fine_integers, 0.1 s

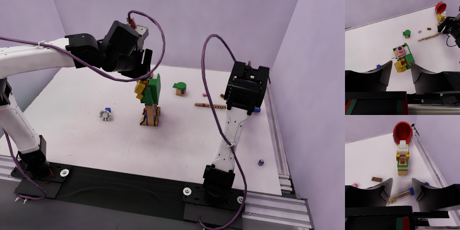R 489 -426 52, 88 -27 -40, -30 -95 0, 60. L 284 -14 282, 84 -25 -47, -29 -96 -2, 56. Camera -346 -219 727, 70 11 -71, 15 -99 0
48897,-42572,5188,24705,-3806,16215,6019,28380,-1442,28198,25564,-4031,15336,5554

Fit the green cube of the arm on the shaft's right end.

49807,-42977,5744,24450,-3855,16337,6038,29327,-1646,27936,25433,-3893,15336,4962
